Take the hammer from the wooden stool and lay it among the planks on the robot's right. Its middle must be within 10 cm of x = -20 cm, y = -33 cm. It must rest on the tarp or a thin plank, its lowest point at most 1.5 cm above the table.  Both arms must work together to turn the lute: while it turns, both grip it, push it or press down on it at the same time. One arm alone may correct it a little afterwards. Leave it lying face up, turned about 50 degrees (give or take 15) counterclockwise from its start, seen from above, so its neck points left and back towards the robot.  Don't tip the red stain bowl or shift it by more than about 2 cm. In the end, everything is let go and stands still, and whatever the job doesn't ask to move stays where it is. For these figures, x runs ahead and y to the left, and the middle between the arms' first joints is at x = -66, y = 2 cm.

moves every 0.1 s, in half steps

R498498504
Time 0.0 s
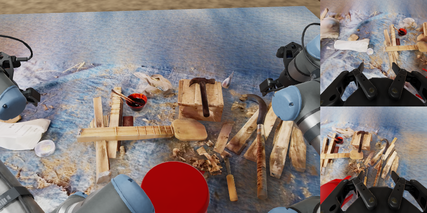C541 R601656448497587549600499508087 L387656429495587548600500510088

R490496519498500500500
R479490540494500501500
R465488565490500499500
R457490586486502499500
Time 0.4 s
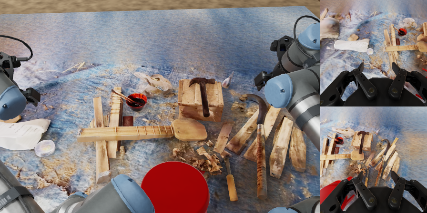C541 R597655456497589545600499508087 L387656429495587548600500510088

R445496605484502499500
R438506624482502500500
R430522641480502500500
R427540653480504500500
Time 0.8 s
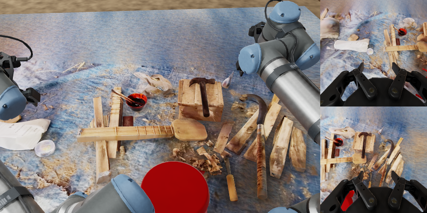C541 R585657479498594534600500507087 L387656429495587548600500510088

R423560659478504500500
R424578663478504500500
R424600665476504500500
R427618659478504500500
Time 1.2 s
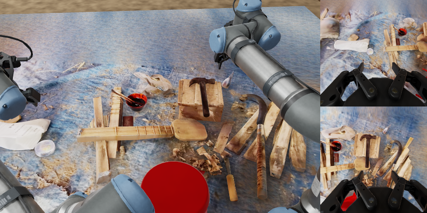C541 R571672509498598521600501504087 L387656429495587548600500510088

R432634648478504498500
R441642634480504498500
R448646619480504500500
R457644602482504500500
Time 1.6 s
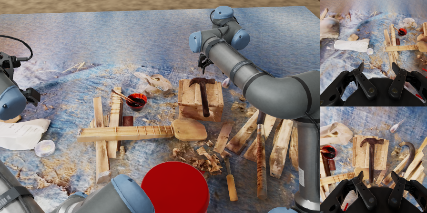C541 R560697532500600508600500502087 L387656429495587548600500510088

R465632581486504499500
R473614563488504499500
R482586544492502501500
R490554527494502501500
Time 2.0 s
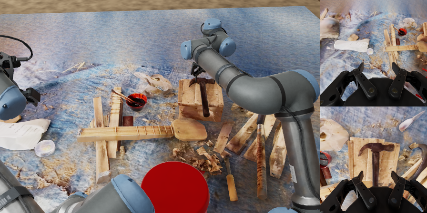C541 R555716543500600501600500500087 L387656429495587548600500510088

R497524510
R498506504
hold
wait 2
R500526500
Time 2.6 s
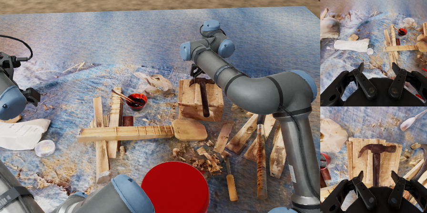C541 R555718544500600500600500500087 L387656429495587548600500510088

R500568500
R500586498
R500556498
R500518498
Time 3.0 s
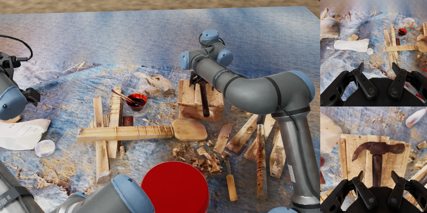C541 R555729544500600500600500500087 L387656429495587548600500510088

hold
hold
hold
R500502498500502500460
R500500500500502500460
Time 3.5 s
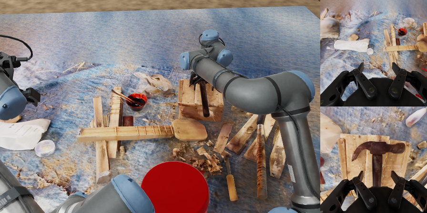C541 R555729544500600500600500499078 L387656429495587548600500510088

R500500500500502500460
R500496502500500500460
R500498500500500500460
R500498500500500500460
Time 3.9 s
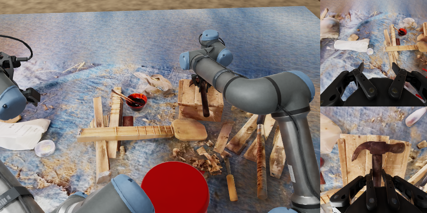C541 R555729544500600500600500499030 L387656429495587548600500510088

R500500500500500500468
R500500500500500500472
R500500500500500500472
R502500500500500500472
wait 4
R502480498
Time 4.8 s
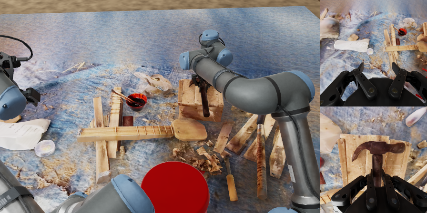C541 R555729544500600500600500499027 L387656429495587548600500510088

R502460496
R510430475
R516408458
R526412433502498500490
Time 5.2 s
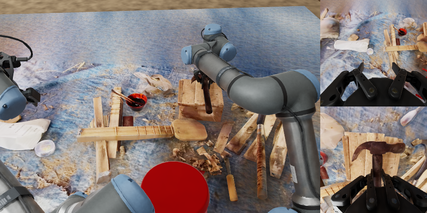C541 R557718538500600499600500499027 L387656429495587548600500510088

R532424423
R535432415504496500490
R533430417
R533432417
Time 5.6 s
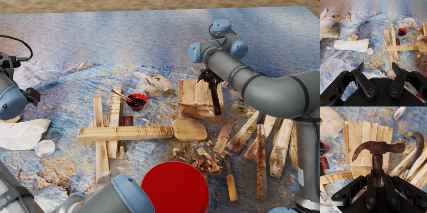C541 R563707523500600500600500500027 L387656429495587548600500510088

R533432417
R532438423502498500490
R528444431
R517466460
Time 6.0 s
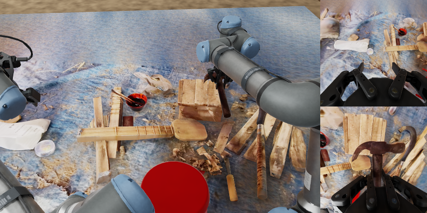C541 R568697510500600501600500501027 L387656429495587548600500510088

R507482483
R500494502
R500494502
R500494502
R500496502
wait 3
R502506498
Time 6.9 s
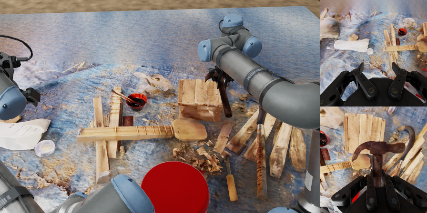C541 R568696509500600501600500501027 L387656429495587548600500510088

R503526492500498502490
R508554479
R513582467500498500490
R518604452502498500490
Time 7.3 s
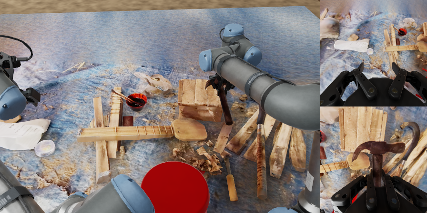C541 R570704506500600501600500502027 L387656429495587548600500510088

R523622438
R529630421502496500490
R534632409
R539630398500496500490
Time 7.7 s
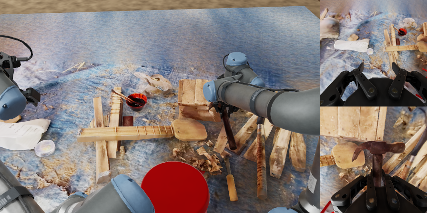C541 R575730491500600503600500504027 L387656429495587548600500510088

R541622394500496500490
R543612390
R541594396502496500490
R536576407
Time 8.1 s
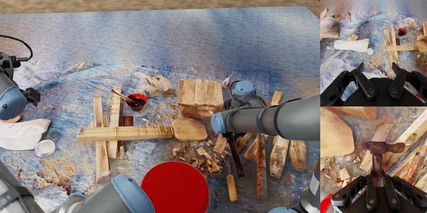C541 R583749472500600503600500507027 L387656429495587548600500510088

R528556427
R518534452
R508514479
R503504494
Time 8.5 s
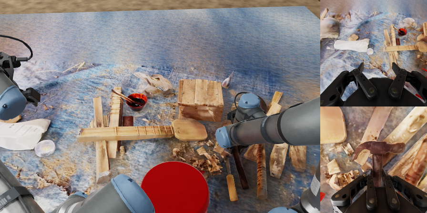C541 R586755464500600504600500507027 L387656429495587548600500510088

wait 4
R500502496
R500504498
R500506498
R500506498
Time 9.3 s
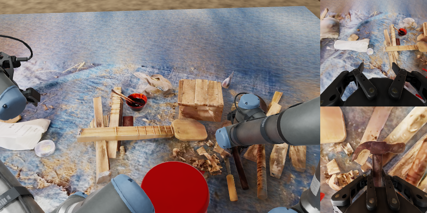C541 R586755464500600504600500507027 L387656429495587548600500510088

R502506498
R500506498
R500506498
R500506498
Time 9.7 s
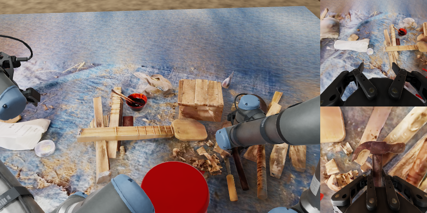C541 R586756464500600504600500507027 L387656429495587548600500510088

R500508498
R500506500
R500506500
R500506500
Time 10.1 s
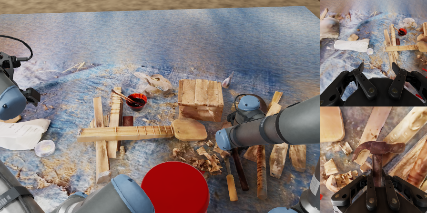C541 R586757464500600504600500507027 L387656429495587548600500510088

R500508500
R500508500
R500506498
R500500500
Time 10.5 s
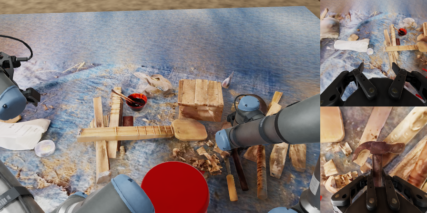C541 R586758464500600504600500507027 L387656429495587548600500510088

hold
R500498500
hold
hold
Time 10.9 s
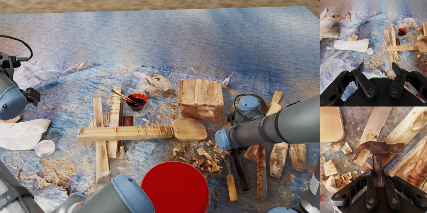C541 R586758464500600504600500507027 L387656429495587548600500510088

hold
hold
R500498500502500500520
R500498500502500500520
R500496500502500500520
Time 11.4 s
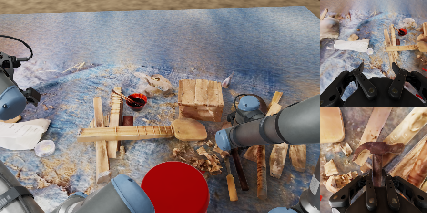C541 R586757464500600505600500507040 L387656429495587548600500510088

R500496498498500500513
R500478498
R498460500
R484436505500508502540
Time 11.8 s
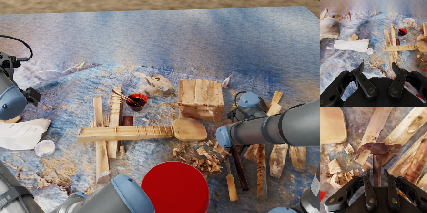C541 R586752464500600504600500507048 L387656429495587548600500510088

R471428511498518502540
R451432516496528504539
R443444519494532504525
R437452519493536507512
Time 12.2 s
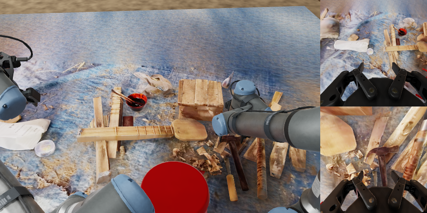C541 R578741467498600502599502490087 L387656429495587548600500510088

R438452521493536507500
R443458519492534505500
R449464516494528504500
R471480509496518502500
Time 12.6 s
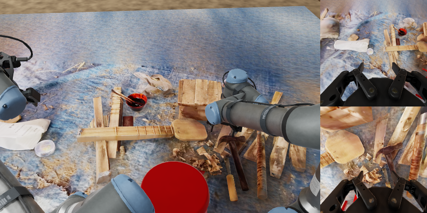C541 R568733471495600499595504470087 L387656429495587548600500510088

R486492503498508502500
hold
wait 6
R496502502
R485502507500506500500
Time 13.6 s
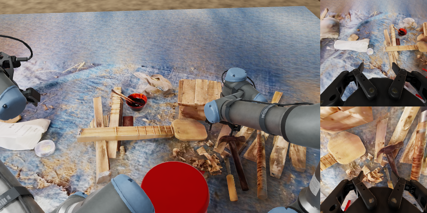C541 R567733471494600498595505468087 L387656429495587548600500510088

R467504519500516502500
R450506528498526504500
R435508536497532506500
R421512541497538506500
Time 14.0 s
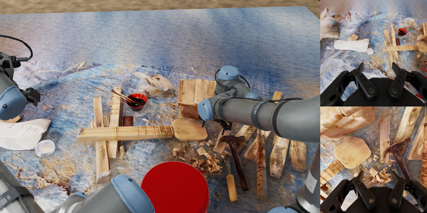C541 R557734476491600498588506453087 L387656429495587548600500510088

R411514544497544508500
R401518545495548508500
R393520545493550509500
R389524544491550509500
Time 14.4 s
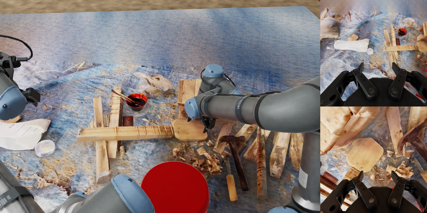C541 R539737484486599498569508428087 L387656429495587548600500510088

R387528540491552509500
R389530536489552509500
R390530532489550507500
R398530527489544507500
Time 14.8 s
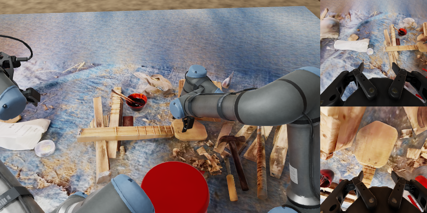C541 R522741490480598497546506411087 L387656429495587548600500510088

R407528520491540507500
R419528515491536507500
R433522512490530505500
R449518508492522503500
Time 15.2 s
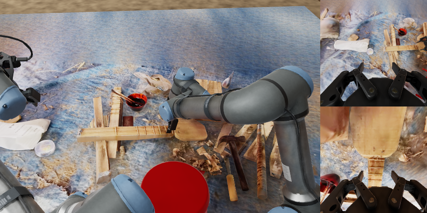C541 R505747494475597496522501402087 L387656429495587548600500510088

R468510505496512502500
R486506501
R496502500
hold
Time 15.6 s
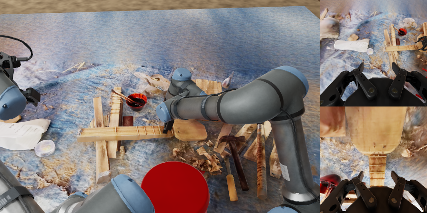C541 R502748494474597495518500402087 L387656429495587548600500510088

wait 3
L501504506498504500500
L500514526496514502500
L505528556492530505500
L511548585488544505500
L526572612487558507500
